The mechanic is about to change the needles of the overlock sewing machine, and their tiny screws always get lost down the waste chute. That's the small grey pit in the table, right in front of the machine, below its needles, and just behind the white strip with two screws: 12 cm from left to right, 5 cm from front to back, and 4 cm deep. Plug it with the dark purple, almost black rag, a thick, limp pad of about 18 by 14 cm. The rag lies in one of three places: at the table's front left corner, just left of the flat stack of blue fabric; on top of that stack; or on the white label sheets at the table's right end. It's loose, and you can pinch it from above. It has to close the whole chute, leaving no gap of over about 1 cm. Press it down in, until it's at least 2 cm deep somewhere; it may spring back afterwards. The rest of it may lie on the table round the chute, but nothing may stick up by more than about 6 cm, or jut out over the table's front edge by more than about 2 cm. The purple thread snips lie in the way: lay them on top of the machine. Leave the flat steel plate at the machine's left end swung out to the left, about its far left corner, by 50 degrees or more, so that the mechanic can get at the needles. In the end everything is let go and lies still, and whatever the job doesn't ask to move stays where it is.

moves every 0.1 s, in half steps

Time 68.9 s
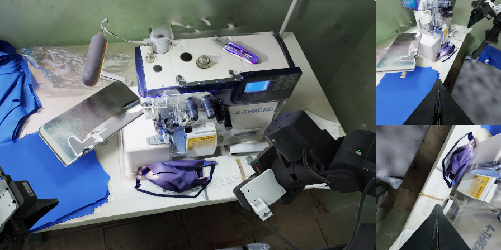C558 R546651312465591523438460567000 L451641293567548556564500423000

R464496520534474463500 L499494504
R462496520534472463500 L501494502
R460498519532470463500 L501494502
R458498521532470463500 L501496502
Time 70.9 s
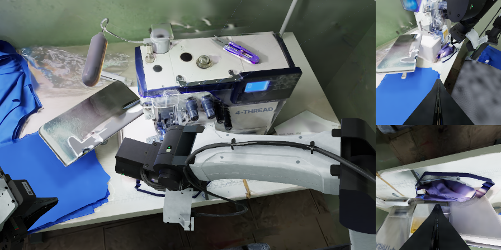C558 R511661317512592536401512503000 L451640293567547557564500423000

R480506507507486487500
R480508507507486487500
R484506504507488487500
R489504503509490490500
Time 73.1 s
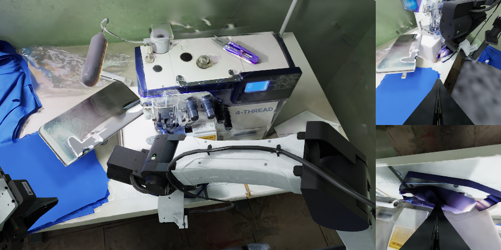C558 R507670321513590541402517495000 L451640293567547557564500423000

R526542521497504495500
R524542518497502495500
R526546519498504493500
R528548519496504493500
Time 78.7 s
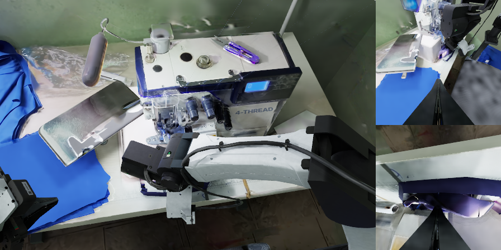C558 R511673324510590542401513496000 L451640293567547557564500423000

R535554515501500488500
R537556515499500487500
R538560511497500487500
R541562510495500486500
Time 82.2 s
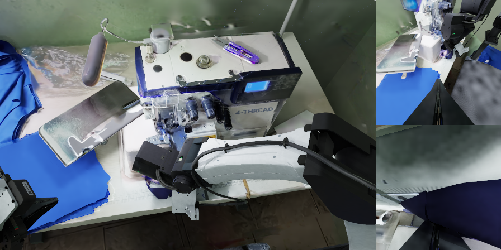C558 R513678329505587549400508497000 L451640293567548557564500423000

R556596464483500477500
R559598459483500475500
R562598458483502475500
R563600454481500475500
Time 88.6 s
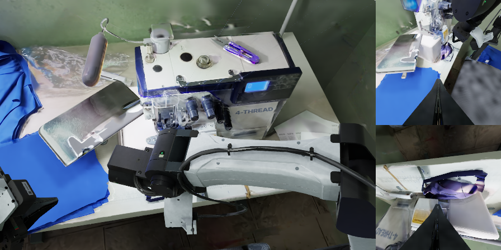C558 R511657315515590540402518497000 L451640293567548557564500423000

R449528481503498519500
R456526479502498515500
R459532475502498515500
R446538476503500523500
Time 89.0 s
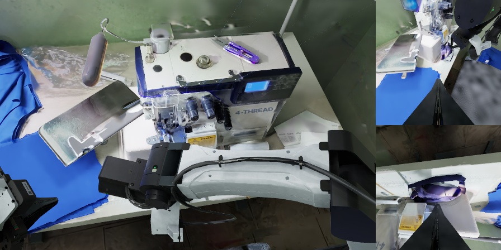C558 R501661313503590543400506495000 L451640293567548557564500423000

R460532480502500517500
R475538484499500506500
R475544492
R476550498
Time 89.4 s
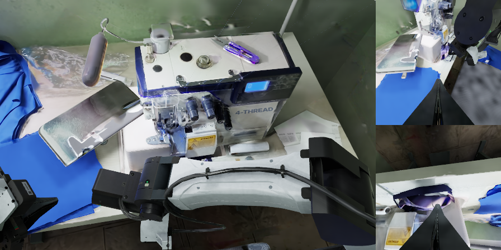C558 R497669311500590543400502494000 L451640293567548557564500423000

R476546498
R477530501500502508500
R481524502500502508500
R489520510
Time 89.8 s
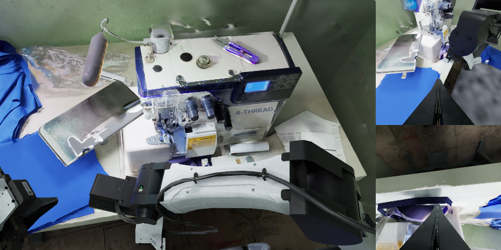C558 R493674311497590543400499495000 L451640293567548557564500423000

R500520518
R503518523
R503518530
R508514533
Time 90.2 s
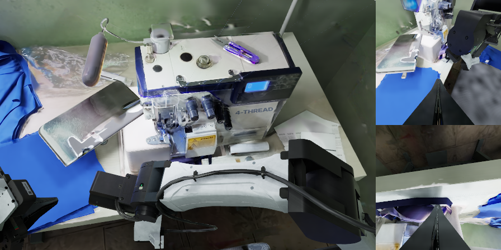C558 R492674313496590544400498494000 L451640293567548557564500423000

R510508535
R515488524
R519466513
R526446504
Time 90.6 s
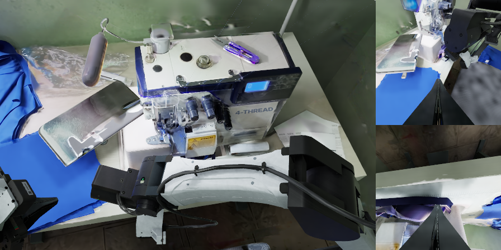C558 R494674314498590543400501494000 L451640293567548557564500423000

R529426499500502500500
R539408499498502500500
R552398498499504498500
R558400498497506497500
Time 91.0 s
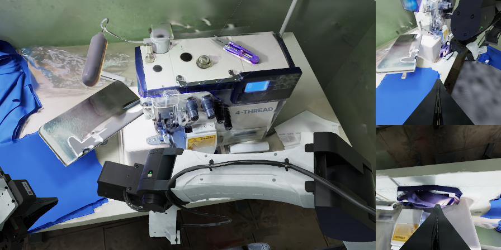C558 R503664312507591541401510494000 L451640293567548557564500423000

R562406499497506497500
R540432504497506503500
R519454505500506508500
R511472505501504506500
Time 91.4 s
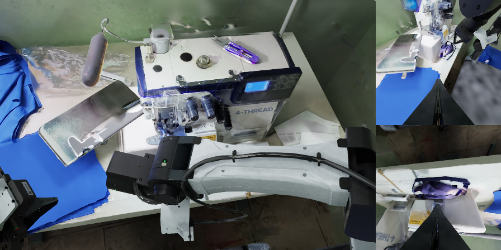C558 R508657312509591540401512495000 L451640293567548557564500423000

R510480502
R509478504499504504500
R509478504499504504500
R505478503501502506500
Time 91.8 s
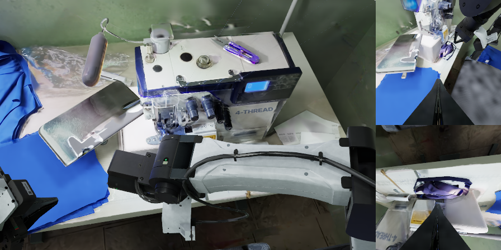C558 R509656312509591539401512496000 L451640293567548557564500423000

R501482502501502506500
R500490500
hold
hold
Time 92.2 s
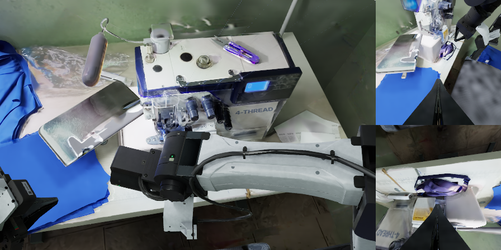C558 R509654312508592539401510497000 L451640293567548557564500423000

hold
R504492493500500500540 L495496495500500500540
R506484485500500500540 L492494492500500500540
R507478479500500500533 L490490491500500500532
R502480482501500502511 L490486498502500499511
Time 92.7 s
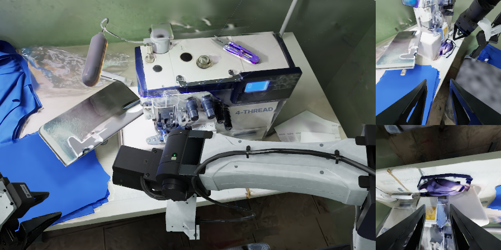C558 R511652312509592539401510498047 L450641292566550556565499424046

R498480481501498502505 L492484498504500499505
R499482479 L495482497
R499480479 L497480497505502497500
R497478479 L497480497
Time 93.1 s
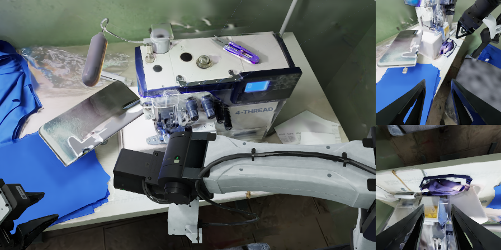C558 R512651310510592539401511499049 L448641291565550557566499425049

R497478481 L497480497
R494478482 L497478497505504497500
R493482486 L499478498505504497500
R490484489 L502480499505504497500
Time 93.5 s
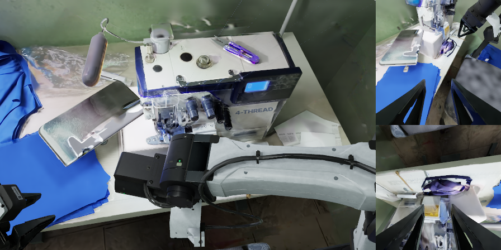C558 R513649309510592539401511499049 L447641291565550557566499425049

R490486489 L504482501505504497500
R490486491 L504484501505504497500
R490486491 L504482501505504497500
R490486491 L502482500505504497500
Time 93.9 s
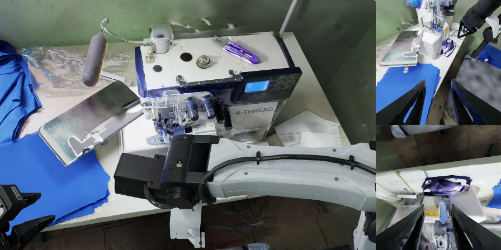C558 R513649308510592539401511498050 L448640291566550557566499424049

R489488493 L502486500
R490490498 L502492500
R494494501
R498496501
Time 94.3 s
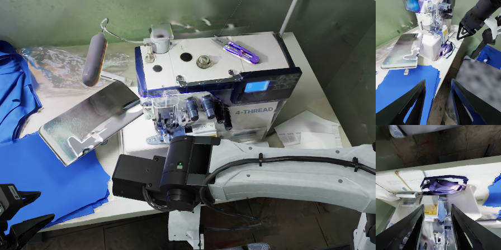C558 R512648307508592539401510497050 L448638291567548556564499424049

hold
hold
hold
hold
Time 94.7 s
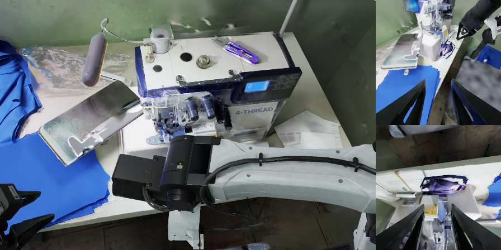C558 R512648307508592539400510497050 L448638291567548556564499423049

hold
hold
hold
hold
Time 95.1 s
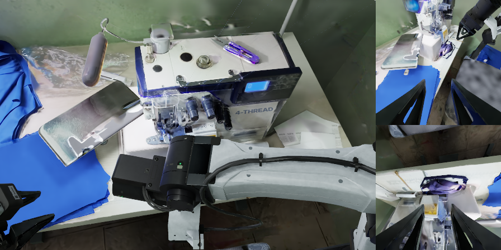C558 R512648307508592540400510497050 L448638291567548556564499423049

hold
hold
hold
hold
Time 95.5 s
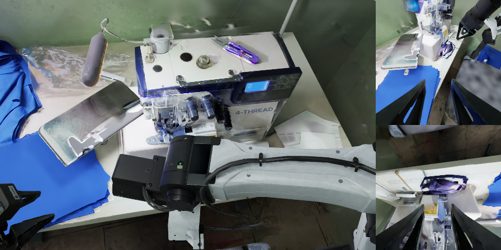C558 R512648307508591540401510497050 L448638291567548556564499423049

done
